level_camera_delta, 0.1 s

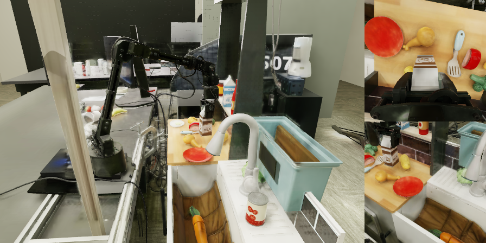R 81 292 809, -1 100 -1, -22 0 98, 36. Camera 543, -1 37 93, 100 2 0

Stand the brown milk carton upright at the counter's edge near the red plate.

R475481490500494499494
